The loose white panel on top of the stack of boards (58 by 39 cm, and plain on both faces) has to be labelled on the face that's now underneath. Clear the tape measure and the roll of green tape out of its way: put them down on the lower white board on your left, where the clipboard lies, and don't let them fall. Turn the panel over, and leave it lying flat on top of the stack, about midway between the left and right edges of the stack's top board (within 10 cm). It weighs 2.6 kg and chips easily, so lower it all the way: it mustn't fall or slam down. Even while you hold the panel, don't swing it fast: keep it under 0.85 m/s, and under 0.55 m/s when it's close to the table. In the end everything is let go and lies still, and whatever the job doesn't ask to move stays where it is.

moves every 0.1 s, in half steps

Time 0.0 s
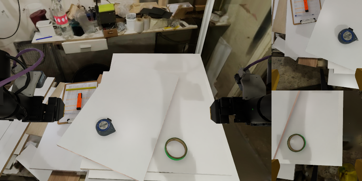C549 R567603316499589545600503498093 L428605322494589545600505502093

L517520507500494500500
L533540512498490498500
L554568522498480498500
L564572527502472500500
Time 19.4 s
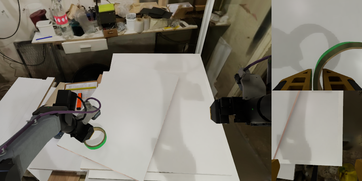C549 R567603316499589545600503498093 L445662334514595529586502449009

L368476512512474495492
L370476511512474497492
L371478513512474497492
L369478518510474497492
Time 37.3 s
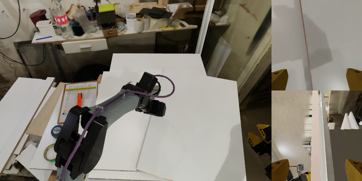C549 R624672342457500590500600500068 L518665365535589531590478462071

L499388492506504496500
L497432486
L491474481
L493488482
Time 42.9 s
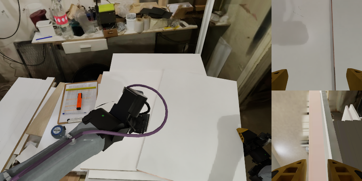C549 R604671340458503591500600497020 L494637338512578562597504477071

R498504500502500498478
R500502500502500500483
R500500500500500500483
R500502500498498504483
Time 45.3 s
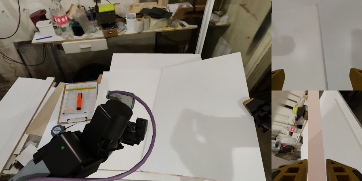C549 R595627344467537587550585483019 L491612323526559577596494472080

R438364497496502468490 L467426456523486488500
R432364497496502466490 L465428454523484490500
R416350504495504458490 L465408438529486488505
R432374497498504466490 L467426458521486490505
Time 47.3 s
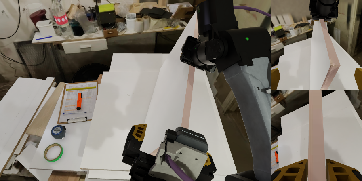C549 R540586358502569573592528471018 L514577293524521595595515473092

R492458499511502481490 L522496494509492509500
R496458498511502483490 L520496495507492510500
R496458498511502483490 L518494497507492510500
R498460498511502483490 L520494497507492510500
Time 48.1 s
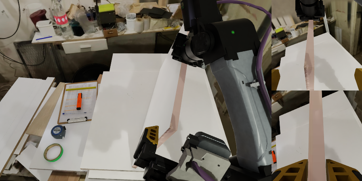C549 R535584359506569572593522471018 L519577291523521595594521473092

R514464493513502489490 L504496500506492504500
R514464493513502489490 L504496500506492504500
R514464495513502489490 L504496500506492504500
R514464495511502489490 L504498500506494504500
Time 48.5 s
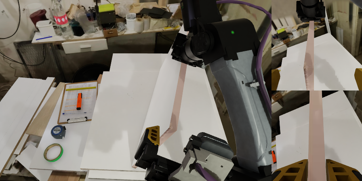C549 R535584359506569572593522471018 L519577291521519596594522475092

R514466495511502489490 L502500500504496502500
R516466495511502491490
R516468495511502491490
R518468495509502491490
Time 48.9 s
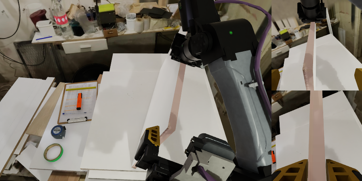C549 R535584359507569572593521471018 L519576291519518597595523477092

R518470497510502493490
R518470497510502493490
R518470497510502493490
R516470497510502493490
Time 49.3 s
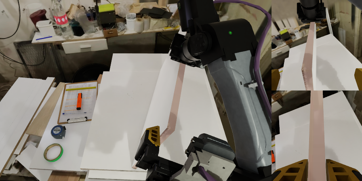C549 R534584359507569572594520472018 L519576291519518597595523477092

R514472497510502495490
R512474499510502497490
R510476503510504499490
R510476503510504501490
R510476503510504501490
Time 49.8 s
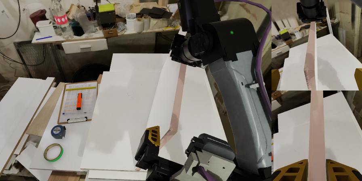C549 R535584358508569572595518473018 L519576291519518597595523477092

R508478503510504501490
R508478503510504501490
R508478503510504501490
R508478503510504501490
R508480503510504501490
R508480503510504501490
R506480506510504501490
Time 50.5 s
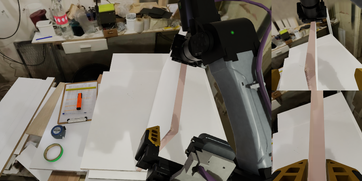C549 R535583358508569572595517473018 L519576291519518597595522477092

R506482506508504503490
R504482506508504503490
R502482506508504503490
R502484506508504505490
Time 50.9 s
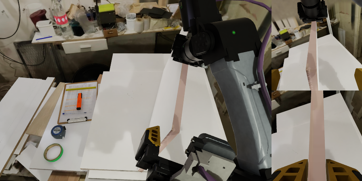C549 R536583358509569572595516473018 L519576291519518597595522477092

R500484506508504505490
R498484506508504505490
R496484506508502505490
R497486508508502505490
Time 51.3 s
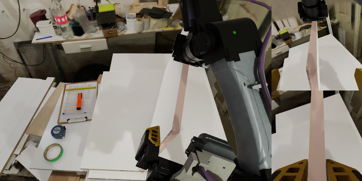C549 R536583358510569572595515473018 L519576291519518597595522477092

R497486508508502505490
R495486508508502505490
R495486508508502505490
R495486508508502505490
R495486508508500505490
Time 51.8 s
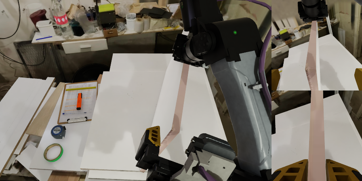C549 R537583357510568572595515472018 L519576291519518597595522477092

R493488509508500505490
R493488511508500505490
R491488513506498506490
R489488515506496504490
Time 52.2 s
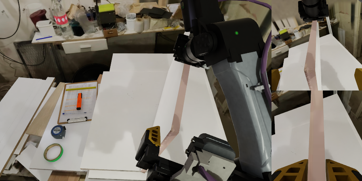C549 R537583357511568572594516470018 L519576291519518596595522477092

R489488515506496504490
R489488515506496504490
R489488515506496504490 L489514519494502494500
R489488515508496503490 L479528536487504487500
R489490517508496505490 L484536557483502489485
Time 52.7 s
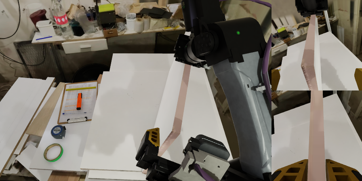C549 R538582356512569572594515470017 L519582294520521596594522476089

R487490519508496505490 L493524571481500489485
R487490519508498505490 L505512570483500489484
R487490519508498505490 L513518563484504495492
R487490519508498505490 L516518549490506497500
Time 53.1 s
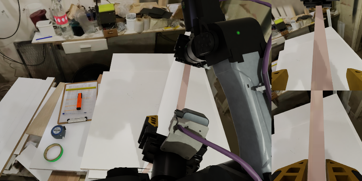C549 R538582356512569572594515470017 L518585305518529594596516476070

R487490519508498505490 L519520541494506498500
R487490519508498505490 L516514525
R487490519508498505490 L511504515
R487490519508498505490 L507498510
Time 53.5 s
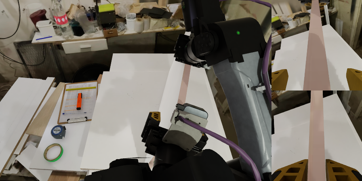C549 R538582356512569572594515470017 L520588308520531593595516474070

R487488519508498505490 L503496508
R487488519508498505490 L499496508500500498460
R489490519508498505490 L499498508500498500460
R489490517508498505490 L499498508500498500460
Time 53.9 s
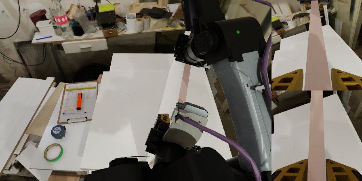C549 R538582356512569572595515471017 L520588308521531593595516473026

R489490517510498505490 L498498504500498500468
R489488517510498505490 L498496502500500500478
R489490517508498505490 L500496500502500500483
R487490517508498505490 L500496500500500500483
R487488517510498505490 L500496500500500500483
R489488517510498505490
R491488517508498505490
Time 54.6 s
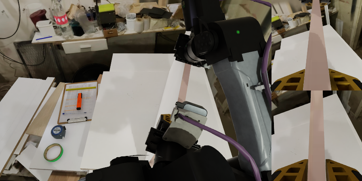C549 R538582357512569572594515470017 L520588309520531593595516474018

R491488517508498505490 L500496500
R491488515508498505490 L500496500
R489488515508498503490 L500496500
R491488515508498505490 L500496500
R491488517510498503490 L500496498
R493488517510498503490 L500496500
R491488515508498503490 L500496500
R493488517508498503490 L500496500
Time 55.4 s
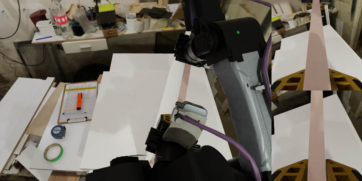C549 R538582357512568572594515470017 L520588309520531593595516474018

R493488517508498503490 L500496498
R493488517508498503490 L500496500
R491488515508498503490 L500496500
R491488515508498503540
R491488515508498503540
R495496510504498502534 L500496498
R503552490477500494506 L500496498
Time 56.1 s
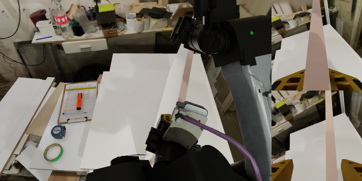C549 R536569361507551586593528476058 L520588309520531593595516474018

R503592490461500489500 L500496498
R503602490457500487500 L500496498
R503600490459500487500 L500496498
R505596486459500489500 L500496498
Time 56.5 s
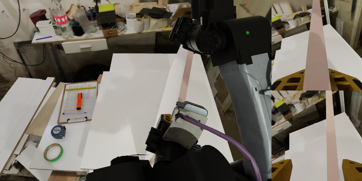C549 R536572362507554584593527475060 L520588309520531593595516474018

R511566481475502486500 L500496498
R514526477493506486500 L500496500
R520482476515508485500 L500496500
R526424474539510483500 L500496500
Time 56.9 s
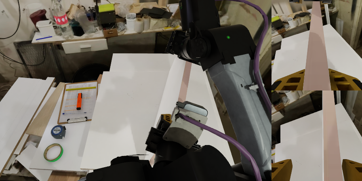C549 R536581363511559580594520472060 L520588309520531593595516474018

R530400472551512482500
R532388478557514482500
R554406464549514484500 L500496500
R574422448541514487500 L500496500
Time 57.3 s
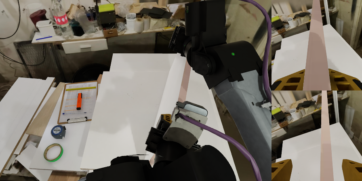C549 R539574362516540590595520474060 L520588309520531593595516474018

R572440447529512490500
R582450440522510492500 L480496505499500492490
R582464436516506493500 L459494513497500486490
R583488432508504493500 L443494516495502480490
